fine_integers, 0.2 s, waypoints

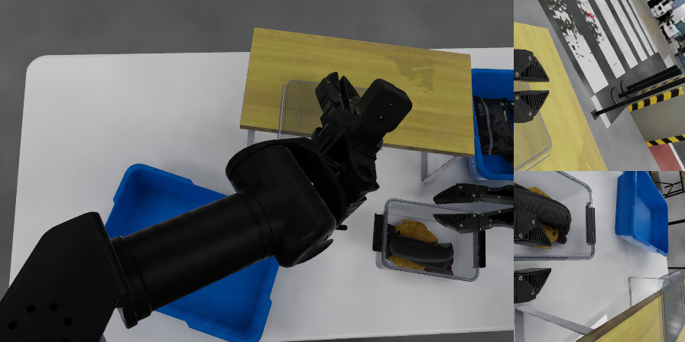R 506 -163 69, 10 82 -57, 99 -15 -4, 28. L 666 58 233, 87 -5 -48, -26 -89 -37, 11. Camera 294 210 869, 33 -4 -94, 0 -100 4
50557,-16304,6939,-17803,-15029,-8929,2804,66573,5802,23291,-24709,6275,-14790,1068

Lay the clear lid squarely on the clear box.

50418,-16468,7567,-17880,-14979,-8959,2992,64386,6019,22974,-23052,7844,-15116,1933
